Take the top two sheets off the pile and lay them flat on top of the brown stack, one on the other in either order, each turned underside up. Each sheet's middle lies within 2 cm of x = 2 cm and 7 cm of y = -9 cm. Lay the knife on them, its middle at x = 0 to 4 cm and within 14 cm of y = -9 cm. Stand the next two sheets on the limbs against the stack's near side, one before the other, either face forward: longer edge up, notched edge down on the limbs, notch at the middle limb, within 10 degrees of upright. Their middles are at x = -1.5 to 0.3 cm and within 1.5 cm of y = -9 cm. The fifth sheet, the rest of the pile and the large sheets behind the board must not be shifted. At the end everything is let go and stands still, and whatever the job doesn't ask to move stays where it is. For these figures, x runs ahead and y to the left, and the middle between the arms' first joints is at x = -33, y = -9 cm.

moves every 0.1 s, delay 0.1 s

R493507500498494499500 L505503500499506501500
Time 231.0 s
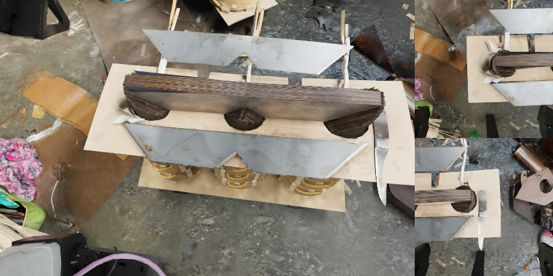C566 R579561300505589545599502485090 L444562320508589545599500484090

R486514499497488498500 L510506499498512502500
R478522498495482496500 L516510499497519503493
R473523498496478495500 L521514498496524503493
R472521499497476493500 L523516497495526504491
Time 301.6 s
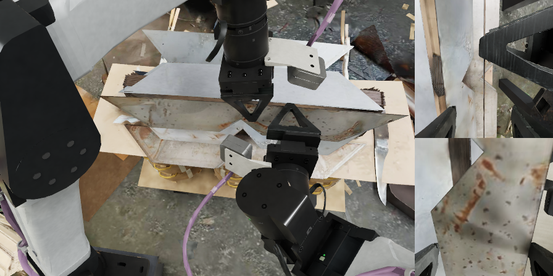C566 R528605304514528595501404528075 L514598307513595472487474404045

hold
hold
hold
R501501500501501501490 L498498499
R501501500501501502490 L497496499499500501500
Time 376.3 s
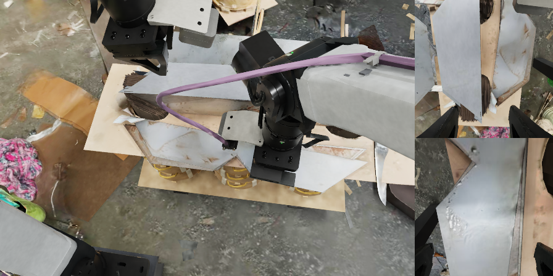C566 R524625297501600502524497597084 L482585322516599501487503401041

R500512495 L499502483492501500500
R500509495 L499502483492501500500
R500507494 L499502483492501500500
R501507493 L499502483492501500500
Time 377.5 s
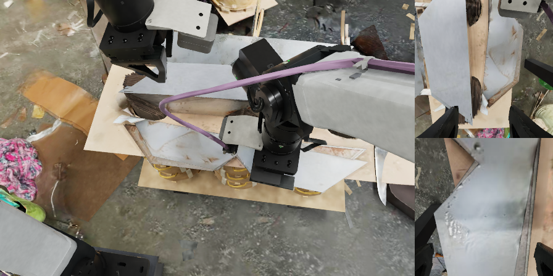C566 R524628296501600501524499597084 L481585318517598495486497401041

R500502498 L499502497
R500502498 L499502497
R500502498 L499502497
R500502498 L499502498
R500502497 L500502498
R500502498
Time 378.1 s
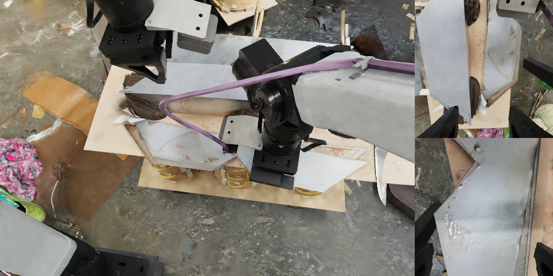C566 R524628296501600501524499597084 L481585318517598494486496401041

R500501498
hold
hold
hold
hold
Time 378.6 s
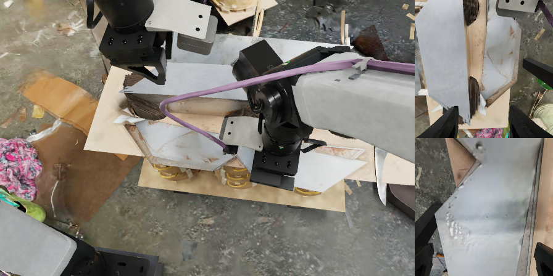C566 R525628296501600501524499597084 L481585317517598494486496401041

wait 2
R500502499
R500504499
R500505499
R499506500
R499504501
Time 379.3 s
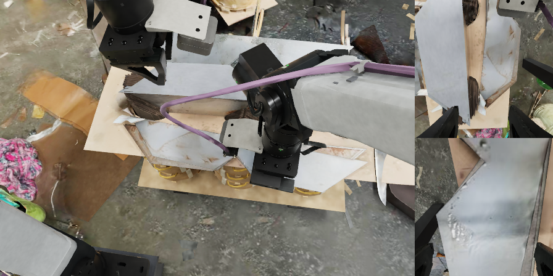C566 R525629295501600500524500597084 L481585317517598493486496401041

R499502501
hold
hold
hold
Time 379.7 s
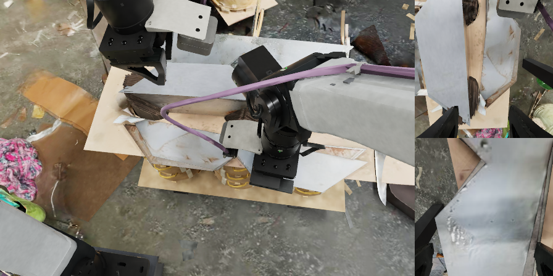C566 R525630295501600500524500597084 L481585317517598493486496401041

hold
R499500500
R499501500
R500502499
R500503499
R500503500
R500503501
R500503501
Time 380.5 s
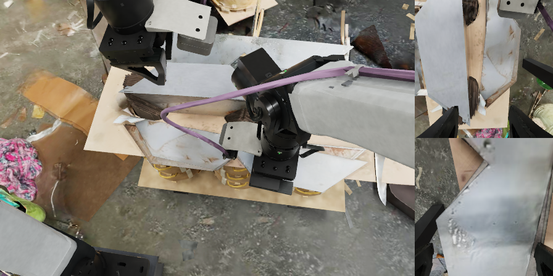C566 R524630295501600500524500597084 L481585317517598493486496401041

R500504501
R500504501
R500504500
R500504500
R500503500
R500503499
R500503500
R500503500
R500504500
R500503500
R500503500
R500503500
R500503500
R500504500
R500503500
R500503500
R500505500
R500505500
R500505500
R500505499
R500505499
R500505499
R501505499
R501505499
R500505499
R500505499
R501505499
R500505499
R501505499
R501505500
R501505499
R500505499
R500505499
R501505500501499499500
R501506500502499499500
R501505500
R501505500
R500505500
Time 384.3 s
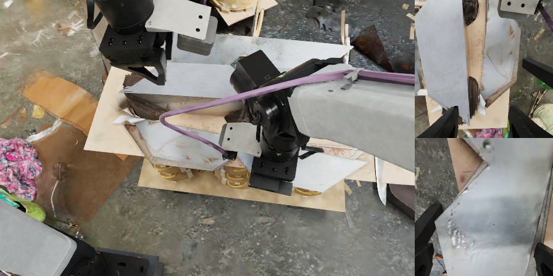C566 R524631295502600502524498597084 L481585317517598493486496401041

R501505500
R501505500
R501505500
R500505500
R501505500
R501505500
R501505500
R500505500
R501505500
R501505500
R501505500
R500505500
R501505500
R501505500
R501505501
R501505501
R501505501500500500493
R501505501500500500493
R500505500500500500486
R500504499499500501486
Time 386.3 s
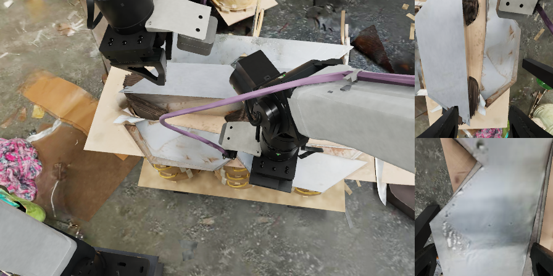C566 R524631296503600504525496597076 L481585317517598493486496401041

R500504498498499501486
R500504497498499500493
R500504497498499500493
R500504497498500500493
